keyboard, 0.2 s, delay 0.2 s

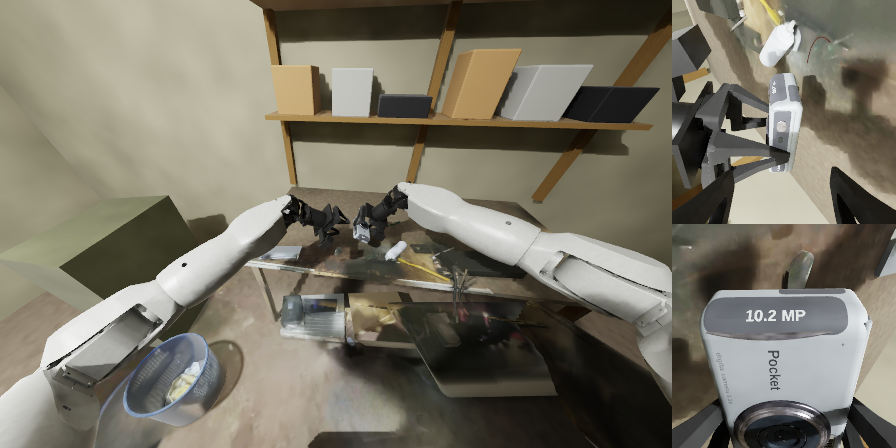R 104 470 589, -54 81 24, -84 -54 -6, 63. L 22 423 528, 78 55 30, -60 80 9, 60. Base. Camera 595, 0 61 79, 100 0 0

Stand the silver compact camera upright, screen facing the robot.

R> d2 r5 w3 i1 q1 x11 L> d9 f9 s4 e2
